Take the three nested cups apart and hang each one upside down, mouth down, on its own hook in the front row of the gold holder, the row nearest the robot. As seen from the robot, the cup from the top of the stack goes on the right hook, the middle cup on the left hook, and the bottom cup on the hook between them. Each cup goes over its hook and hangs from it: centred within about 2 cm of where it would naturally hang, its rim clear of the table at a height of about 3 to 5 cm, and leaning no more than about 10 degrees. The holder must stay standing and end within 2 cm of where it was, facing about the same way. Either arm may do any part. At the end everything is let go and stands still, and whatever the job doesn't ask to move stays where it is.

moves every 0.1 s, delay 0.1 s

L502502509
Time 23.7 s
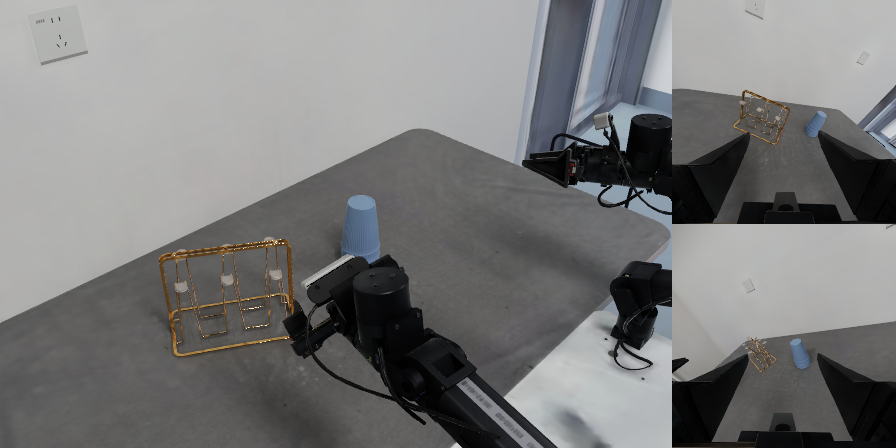C533 R578634507408509537538534586090 L493641433458522588583470547091

L504505518500501501500
L504507527499501502500
L504506533500500503500
L503504528501500503500
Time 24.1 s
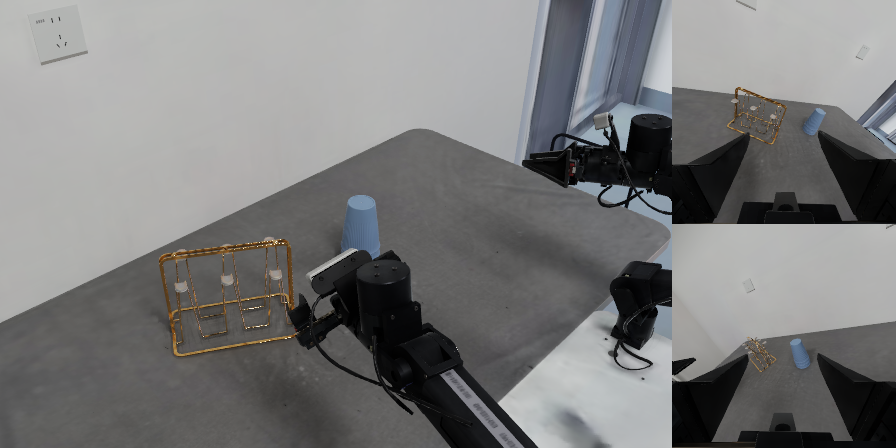C533 R578634507408509537538534586090 L495645441460524589585472545091

L503503528501500503500
L504504532501501504500
L506506536500502504500
L506505536500502505500
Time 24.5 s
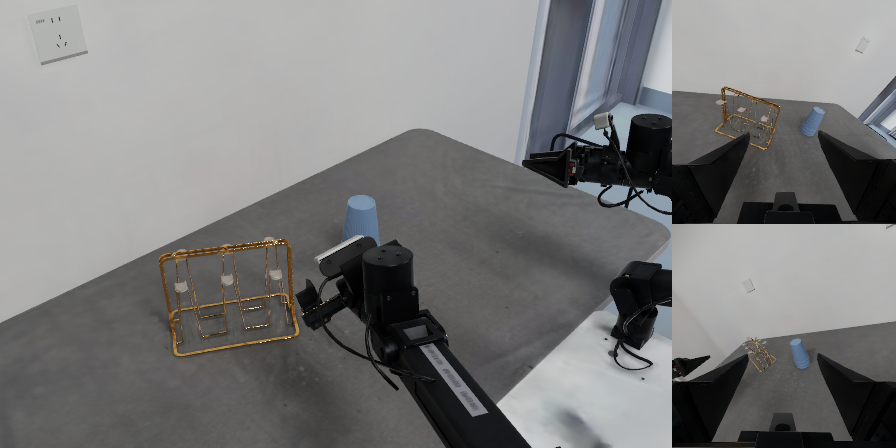C533 R578634507408509537538534586090 L497648453462524589586475544091

L506504537500502505500
L506503537501503505500
L506504537501503506500
L507504537500503506500
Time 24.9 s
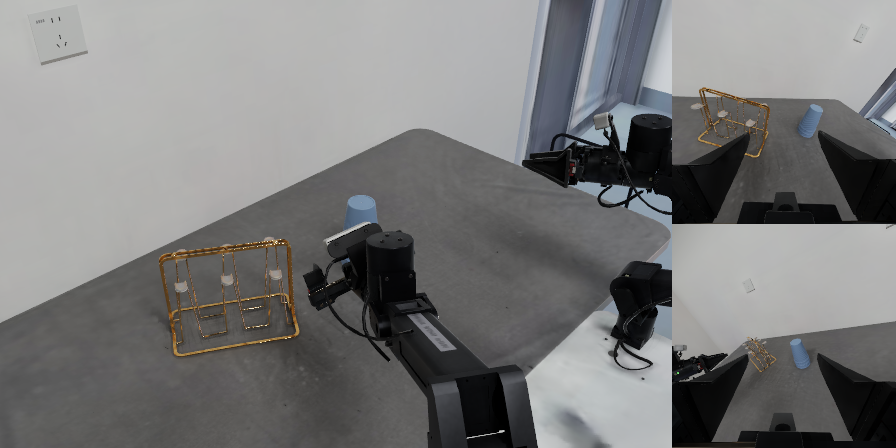C533 R578634507408509537538534586090 L500653467464524590589480541091

L507504537500503506500
L507505537500503505500
L507506537499504505500
L507506538499504505500
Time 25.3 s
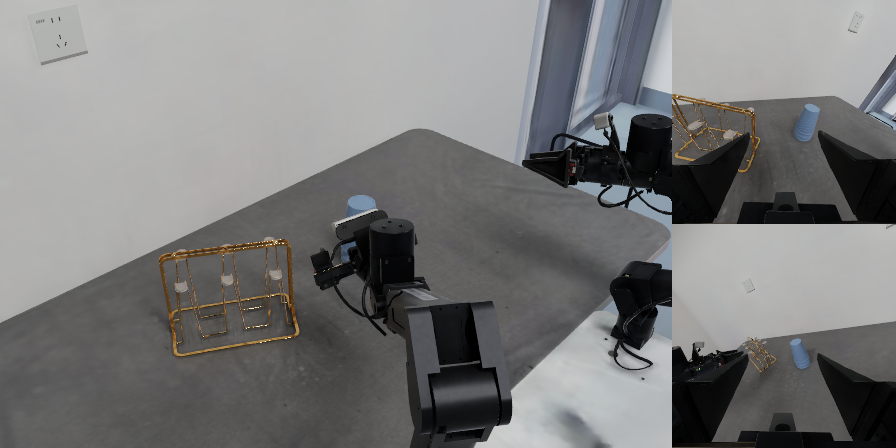C533 R578634507408509537538534586090 L502656479466524591591485538091

L508507538499504506500
L509509538499504505500
L508508537499503505500
L508509537499503505500
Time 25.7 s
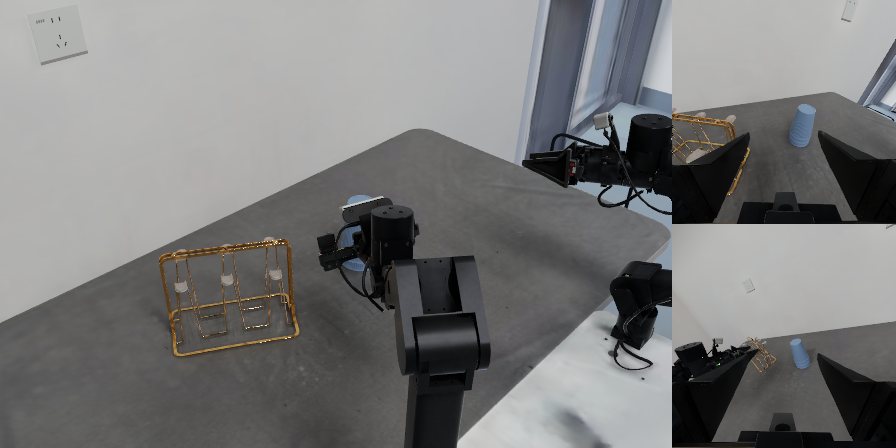C533 R578634507408509537538534586090 L505660495470525592594491533091

L508510537499503505500
L508510537499503505500
L508511537499503504500
L507511535499502504500
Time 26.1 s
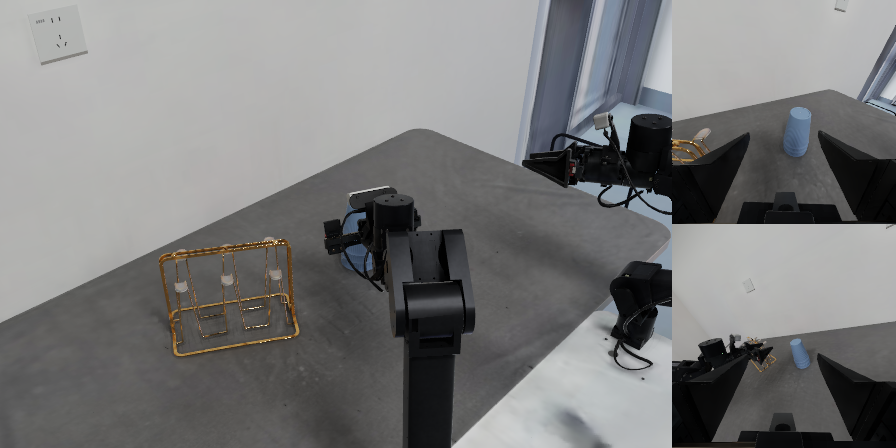C533 R578634507408509537538534586090 L508663509473524593596496529091

L507511531498502503500
L505507519
L504508515
L503509516499501502500
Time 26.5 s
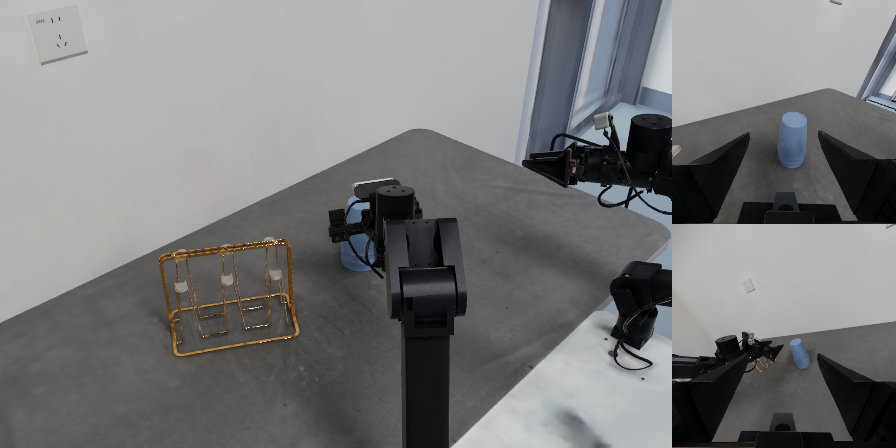C533 R578634507408509537538534586090 L510665519474524594596499527091

L504510515
L503508513
L503506511
L502507507
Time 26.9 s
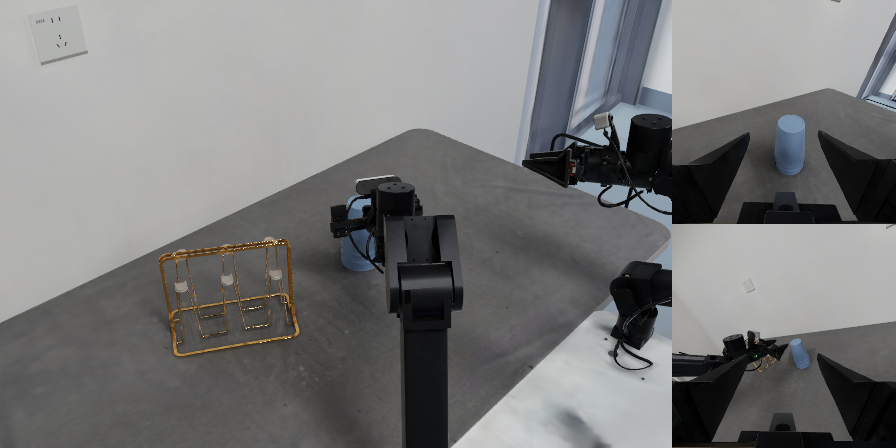C533 R578634507408509537538534586090 L511666524475524594597500526091

L502508506
L502507507
L503508508
L503508508
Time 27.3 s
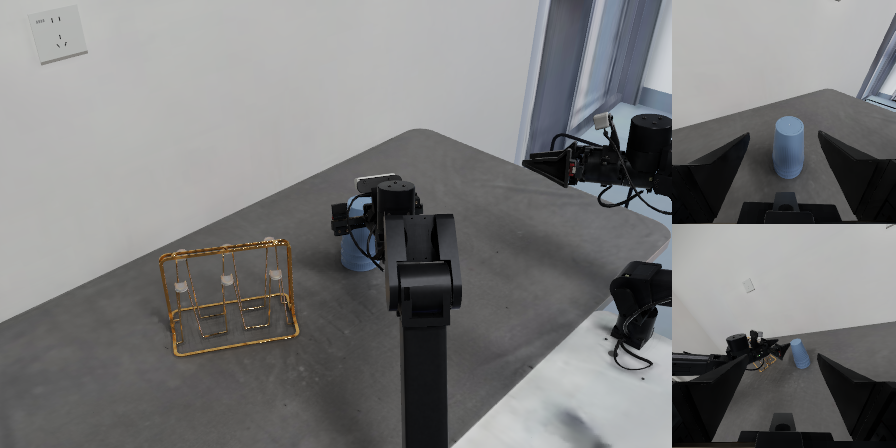C533 R578634507408509537538534586090 L511667527475524594597500526091

L502507506
L501507503
L501506502
L501506502
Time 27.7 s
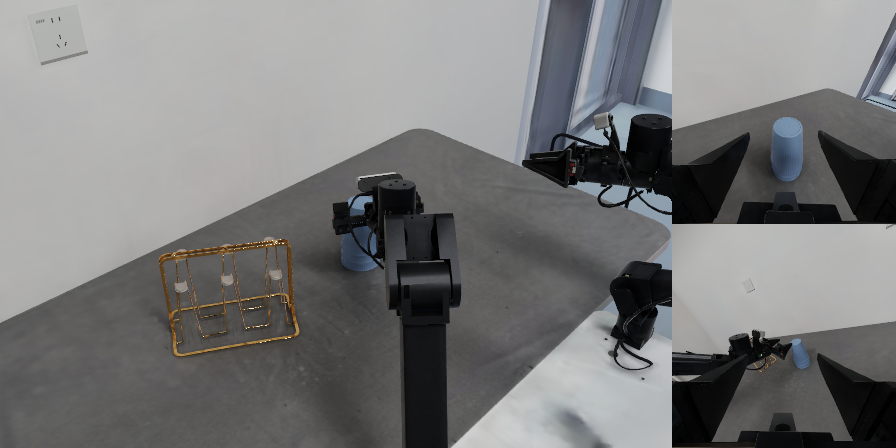C533 R578634507408509537538534586090 L512667528475524594597500526091

L501506502
L501506501
L501506501
L500506501
L501506501
L501506501
L501506501
L500506501
L501506501
L501505501
L500504501
L500504501
L500504501
L500504501
L500503501
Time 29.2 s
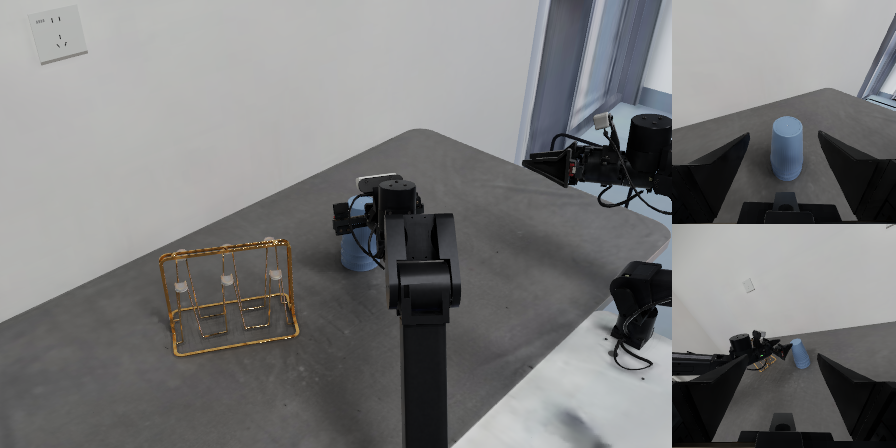C533 R578634507408509537538534586090 L512668528475524594597500526091

L500502500
hold
hold
L500506507
L500511514
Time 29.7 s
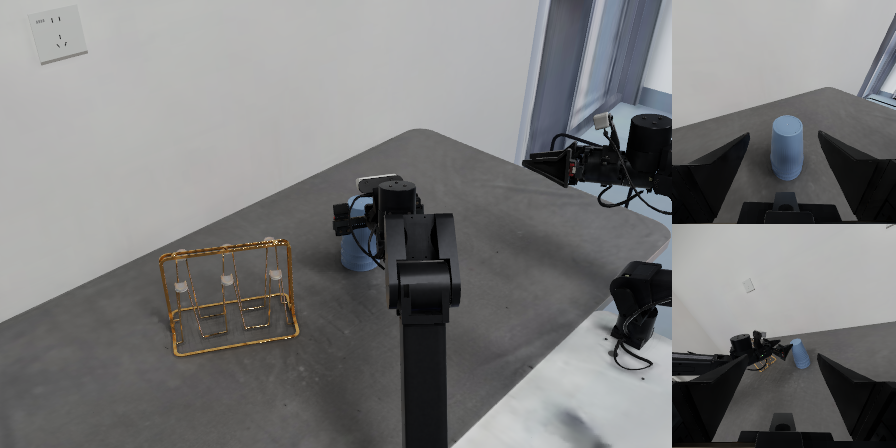C533 R578634507408509537538534586090 L512669528475525594597501526091

L498516521
L498516522
L498513518
L498511515
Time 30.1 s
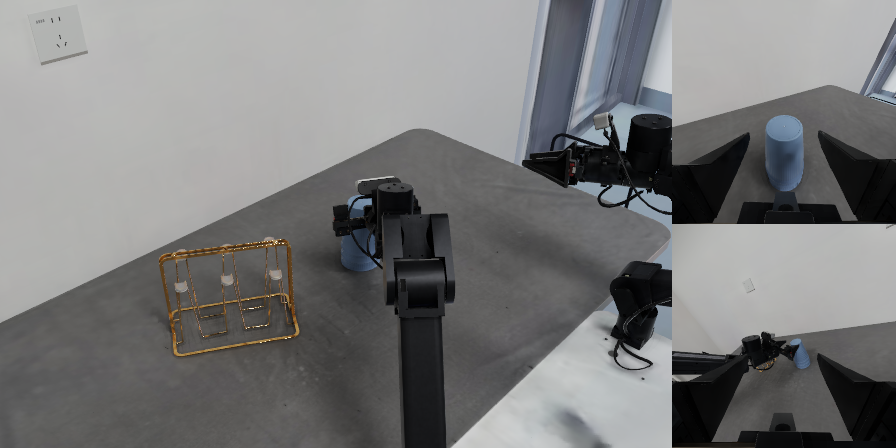C533 R578634507408509537538534586090 L512675536475525593597501526091

L498508513
L498508511
L498508509
L499507507
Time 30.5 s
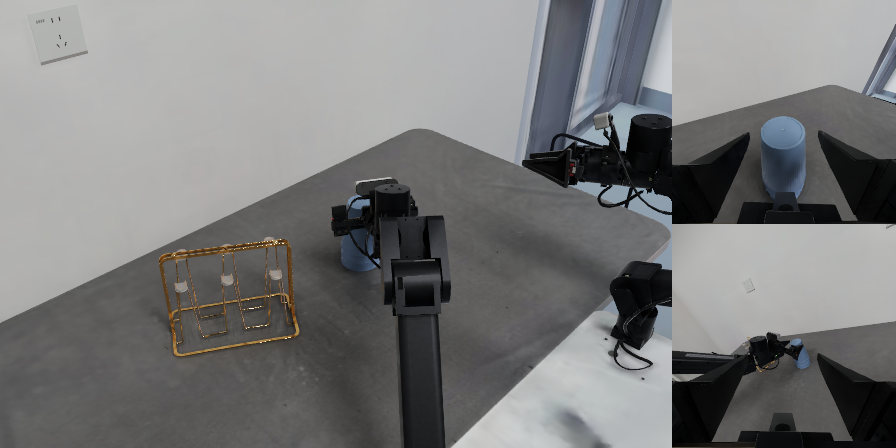C533 R578634507408509537538534586090 L511677541474525593596501526091

L499507506
L499506506
L499507507
L499507506
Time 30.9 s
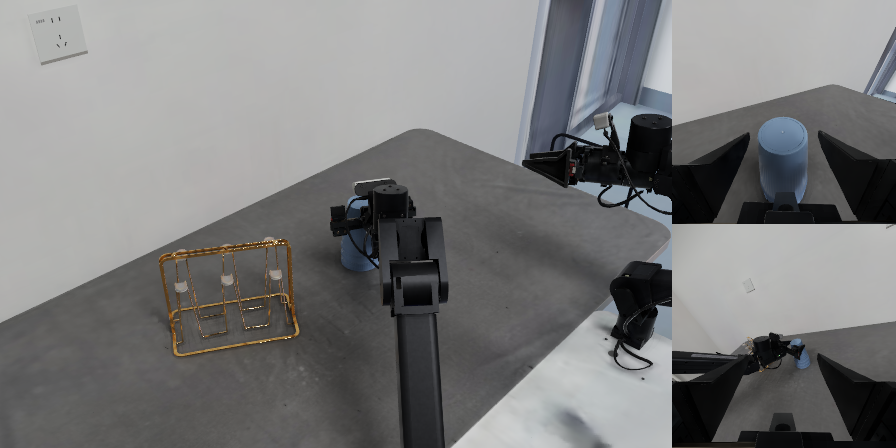C533 R578634507408509537538534586090 L510679543474524593596501527091

L500506503
L500503501
hold
L501502501
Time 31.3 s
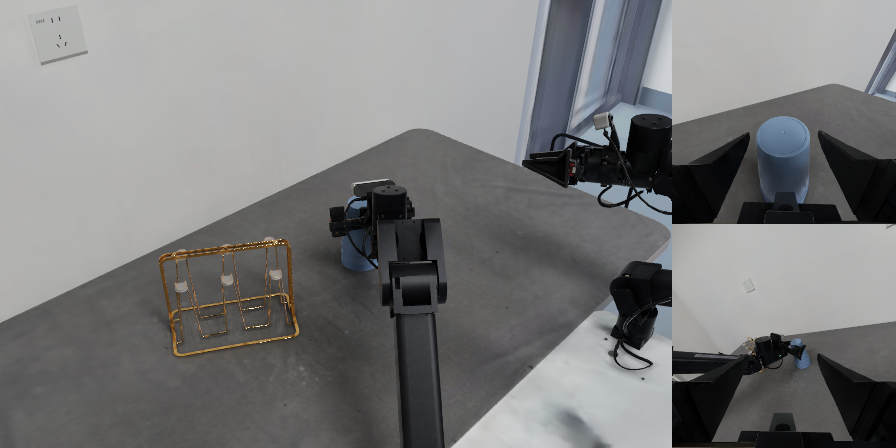C533 R578634507408509537538534586090 L510680544474525593596501527091

L501502501
L501502501
L501502501
L501502501
L501502500
L501503500
L501503500
L501503500
L501503500
L501503500499501500460
L501502500499501500460
L500502500499501500460
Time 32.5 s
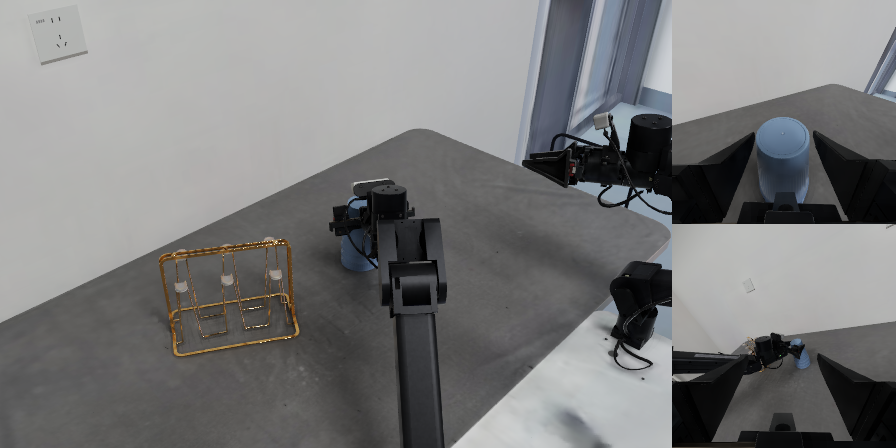C533 R578634507408509537538534586090 L510680544474525593596501526070

L500502500499501500460
L501502500499501500460
L500502500499500500460
L500492500
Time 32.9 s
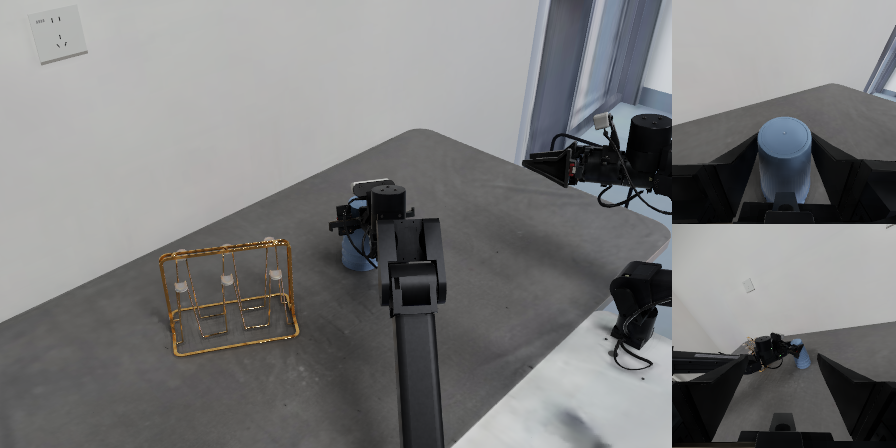C533 R578634507408509537538534586090 L510680544475525593597501526063

L500482500
L500465500
L500447500
L500437500
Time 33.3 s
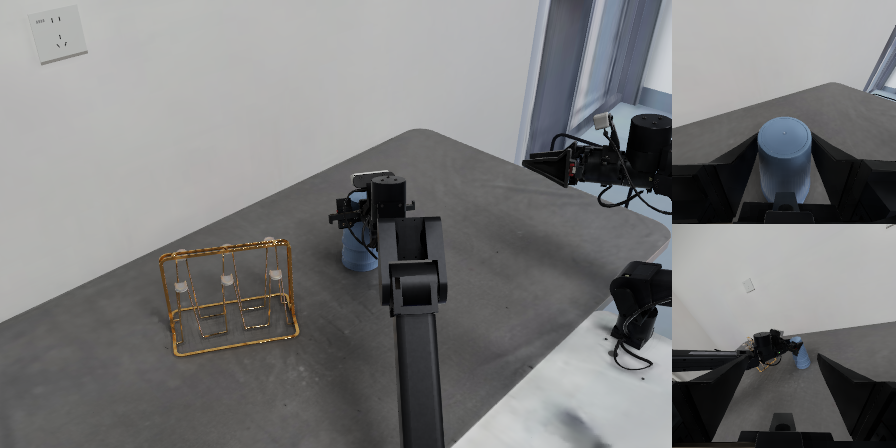C533 R578634507408509537538534586090 L510674544475527593597502526063

L499437498
L492446488500499500490
L486452478500497500490
L480464472500496500490
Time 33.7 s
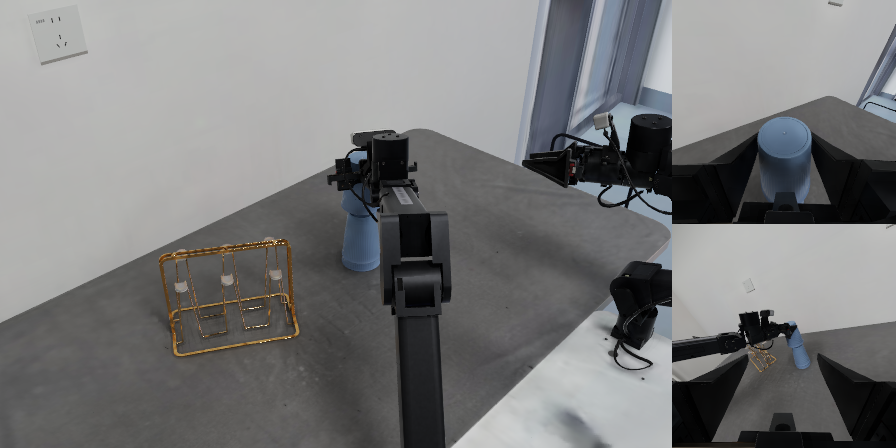C533 R578634507408509537538534586090 L509652542474526593597502526063

L479475469501497500490
L479483469500497500490
L487487481
L487487480502498500490
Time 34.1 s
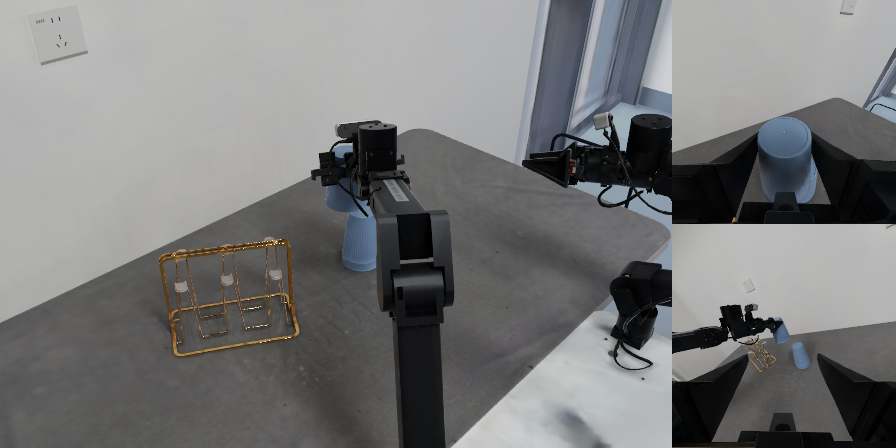C533 R578634507408509537538534586090 L500644531469527591595502531063

L484490474502498500490
L480487469502497500490
L485484480503497500490
L486488480503498500490
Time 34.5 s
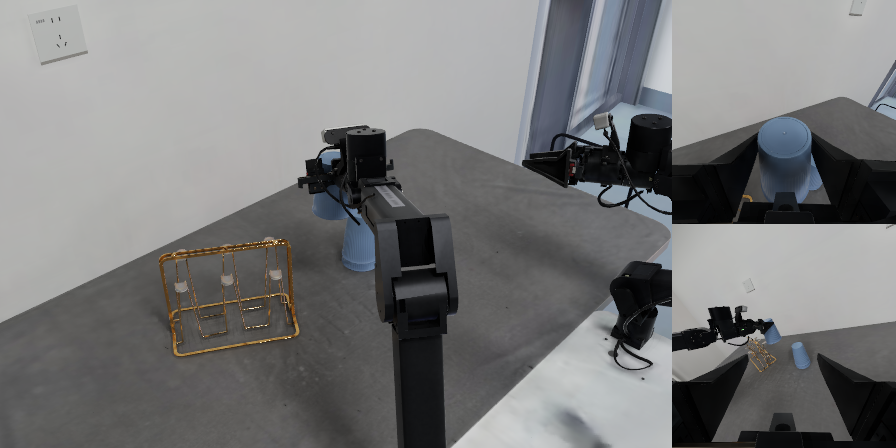C533 R578634507408509537538534586090 L494643522467527590594502534063

L484493474502498500490
L478491468502497500490
L485488479503497501490
L487490479503498501490
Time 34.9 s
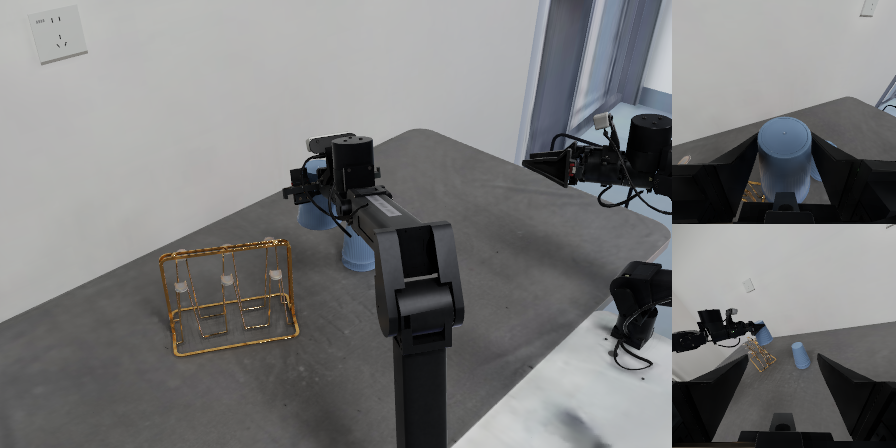C533 R578634507408509537538534586090 L487642512463528589593502538063

L485493474502498500490
L478491468503497500490
L485489479503498501490
L488491480503499501490
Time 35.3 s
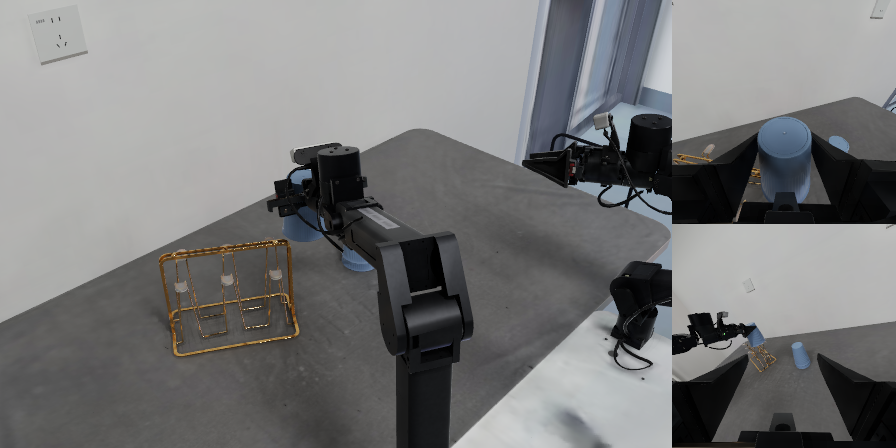C533 R578634507408509537538534586090 L481642502460527587591502541063

L487493476
L482492473502498501490
L488490482502498501490
L492491486
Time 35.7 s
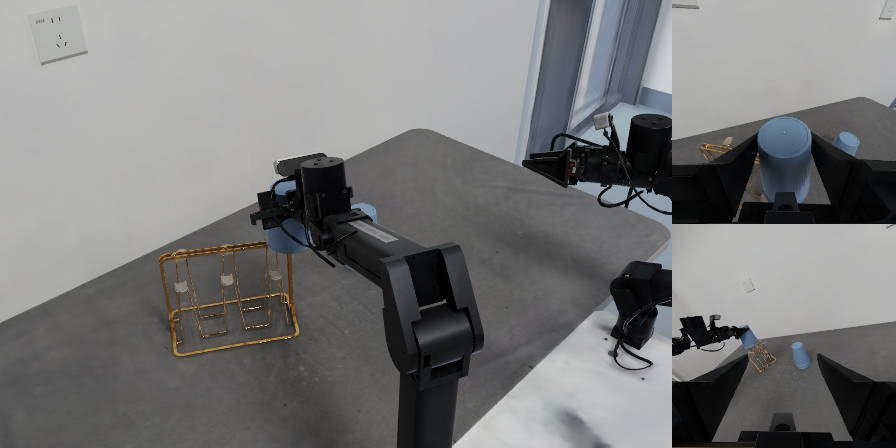C533 R578634507408509537538534586090 L475642494457527586590502544063

L494494486
L492495485
L494494488
L496493491
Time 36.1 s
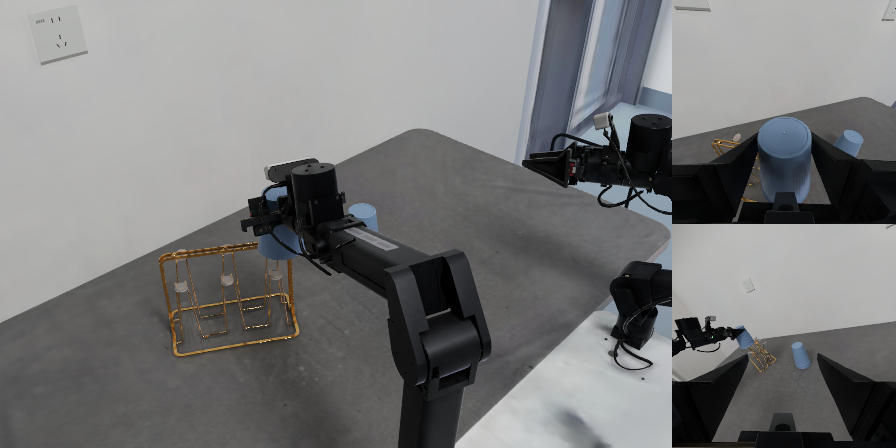C533 R578634507408509537538534586090 L472641489457527586590502544063

L498493494
L499494495
L498494494
L497493493
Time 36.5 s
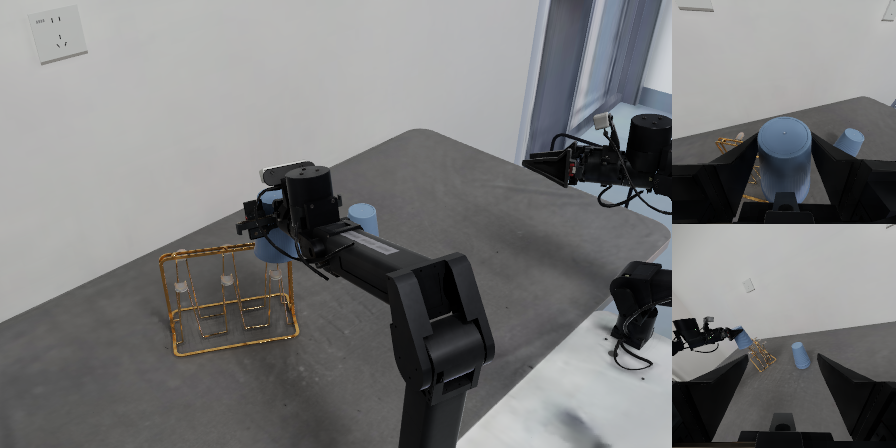C533 R578634507408509537538534586090 L471641487458527587590502543063

L497493492
L498494494
L499494496
L501494498
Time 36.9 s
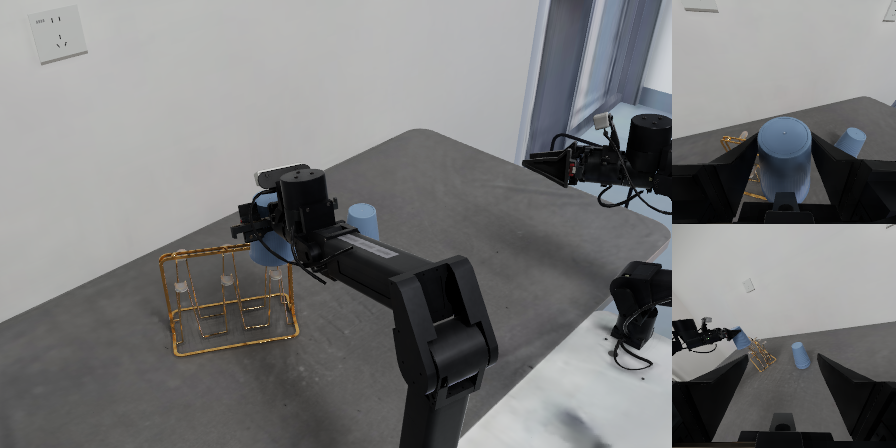C533 R578634507408509537538534586090 L469641485458527587590502544063

L502494499
L502494499
L501493499
L501494499
L502494499
L502493499
L501493499
L501493499
L501493499
L501493499
L502493499
L503502500
L503512501
L502523502
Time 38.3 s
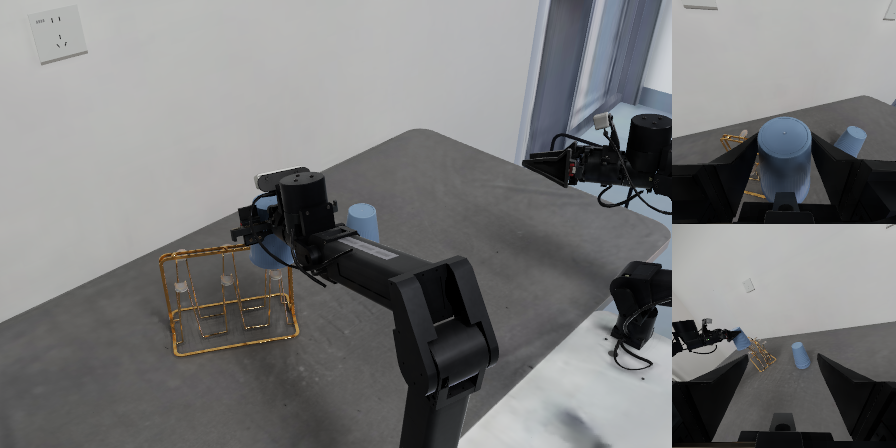C533 R578634507408509537538534586090 L469644484458527587590501543063

L502528502503499501490
L501518501503499501490
L499516502504499501490
L498520503504499502490
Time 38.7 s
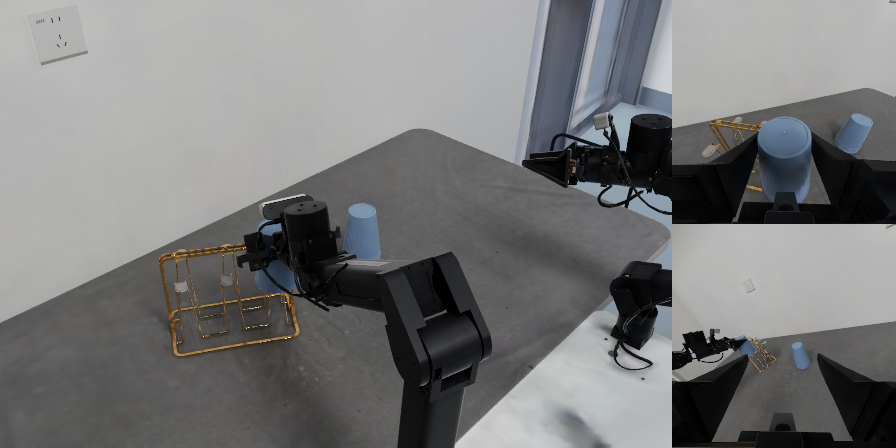C533 R578634507408509537538534586090 L470655484458529586590502543063

L499520502
L499520503
L498518505504500501490
L498520504
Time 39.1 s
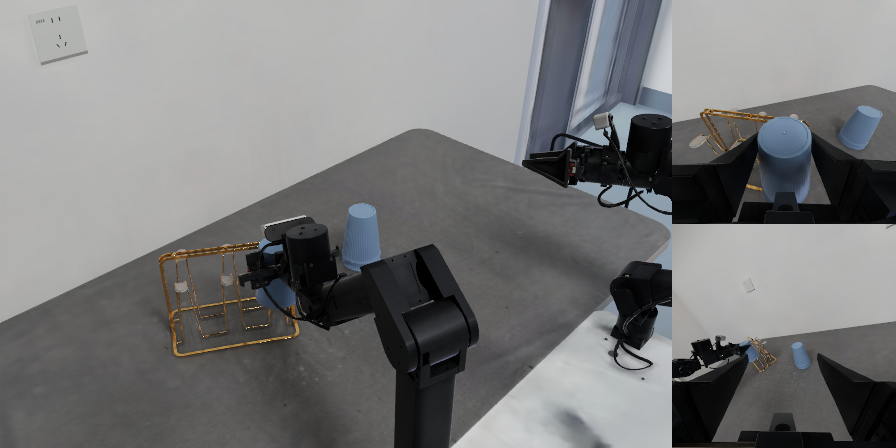C533 R578634507408509537538534586090 L470665485458527587590502543063

L499514503503500501490
L499509503503499501490
L499507502
L500505502
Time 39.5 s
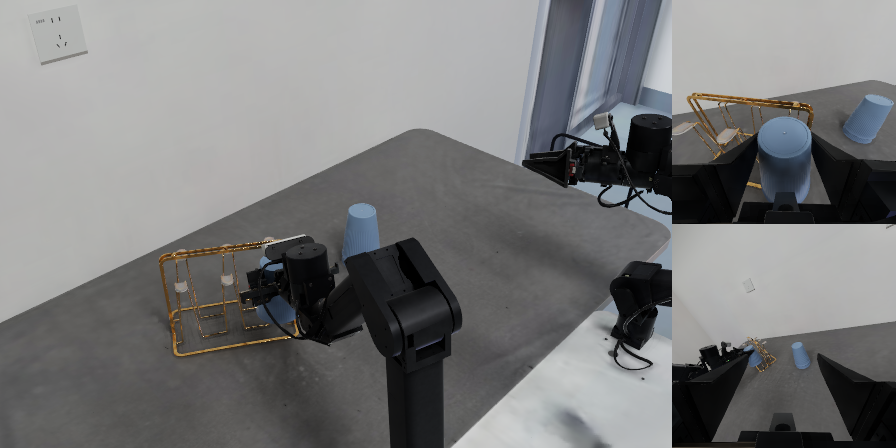C533 R578634507408509537538534586090 L470675486458527586590502543063

L499503502
L499502501
L499502501
L499502501
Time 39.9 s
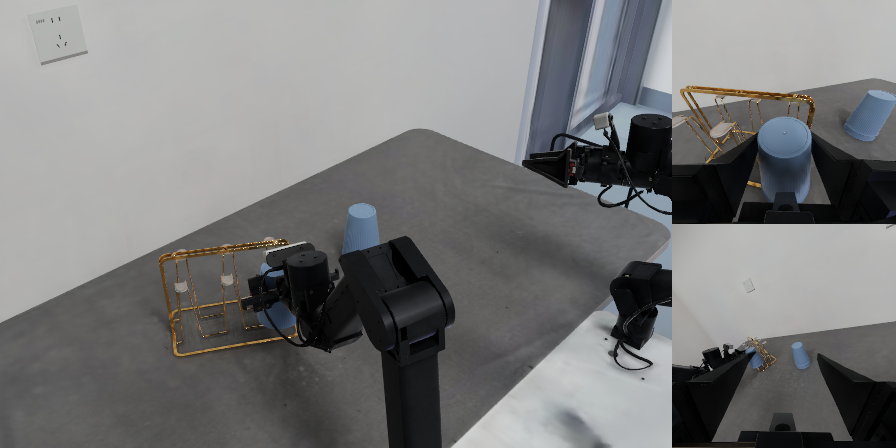C533 R578634507408509537538534586090 L470678487458527587590502543063

L499502500
L500500500
L500497501
L499497500
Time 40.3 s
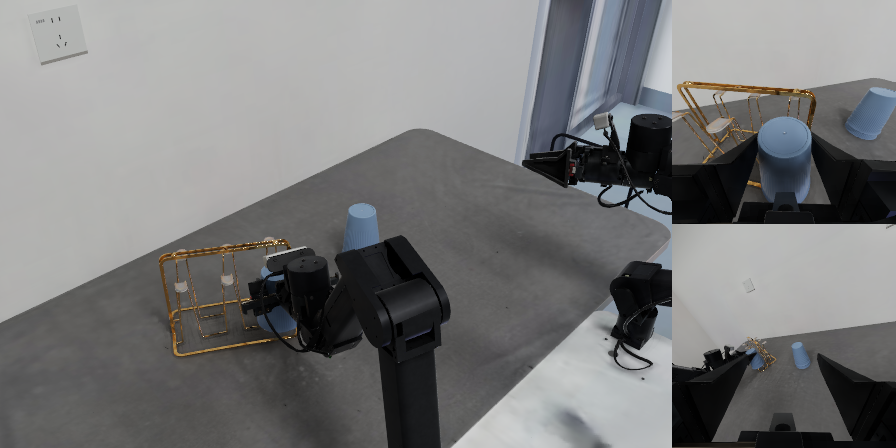C533 R578634507408509537538534586090 L470680487458526587590502544063

L500498500
L500498500
L500498500
L500498500
L500498500
L500498500
L500498500
L500498500
L499498500
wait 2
L500498500501501500514
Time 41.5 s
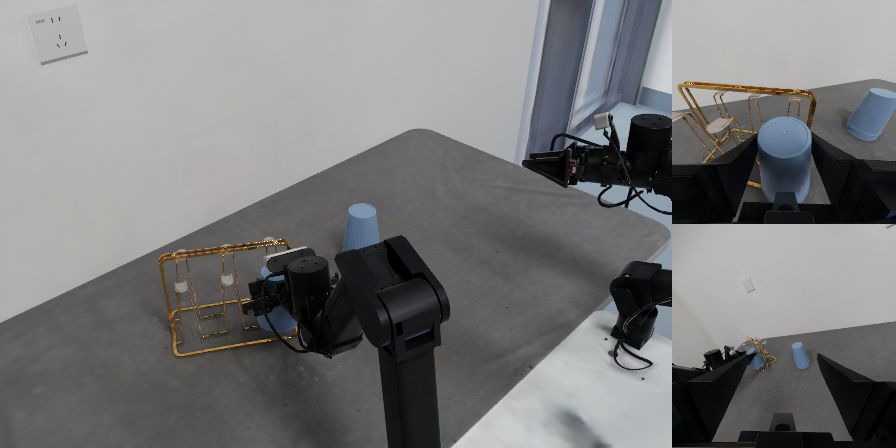C533 R578634507408509537538534586090 L470680487457526587590501544063

L500498500501501500513
L501498500501500500511
hold
hold
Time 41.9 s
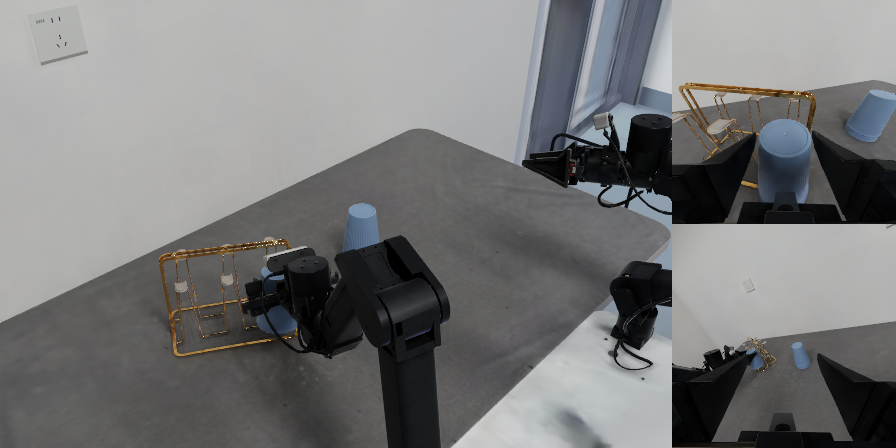C533 R578634507408509537538534586090 L470680487457525587590501544074

hold
L502494494
L505488489
L509481483
L511480479
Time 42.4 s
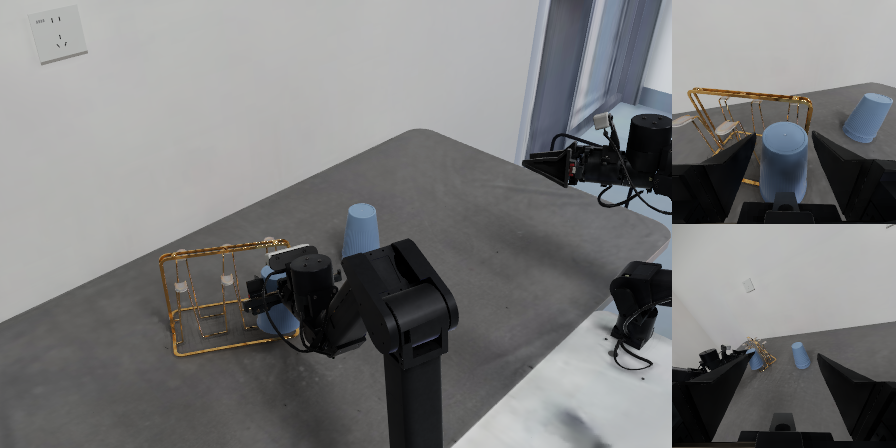C533 R578634507408509537538534586090 L471676484457524587590501544074

L515482488498501500500
L519486498
L523493512498503499500
L524495522499503499500
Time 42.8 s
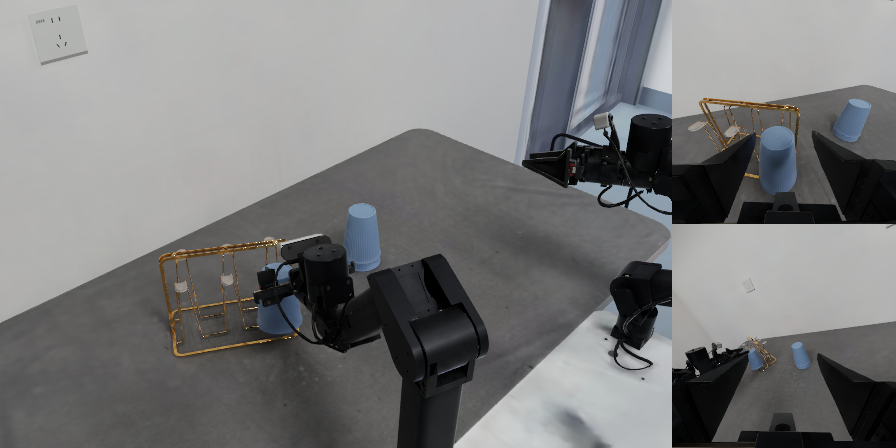C533 R578634507408509537538534586090 L477668481458524588590501543074

L520498521
L519501523498502500500
L519502527498502500500
L521503528499503500500
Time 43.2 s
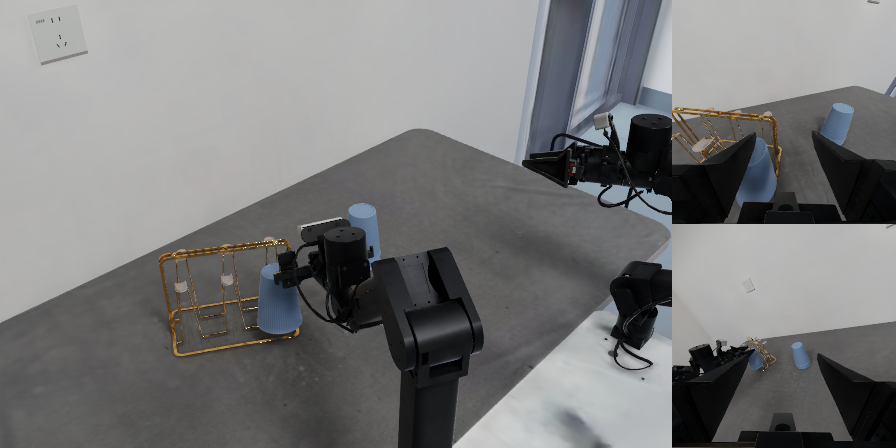C533 R578634507408509537538534586090 L486666490462524589592501539074

L522504529499503500500
L521505530499503500500
L521505529499504500500
L521508529499504500500
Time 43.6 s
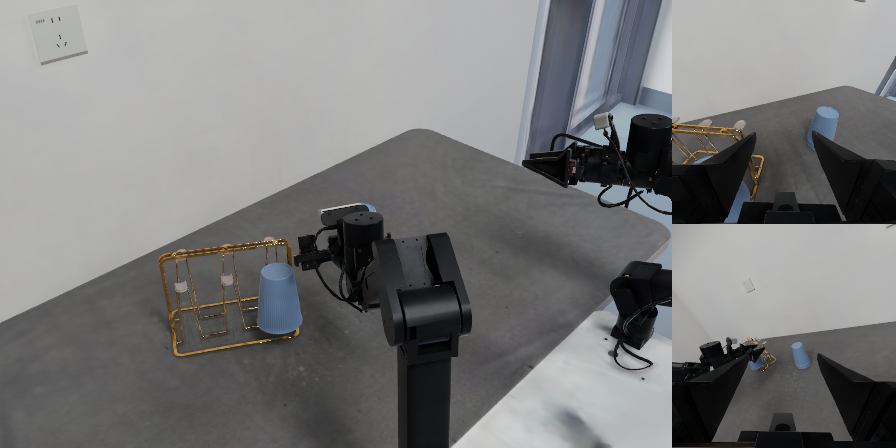C533 R578634507408509537538534586090 L494667502467524591594502534074

L521509530499503500500
L521509529499503500500
L520508529499503500500
L519509527
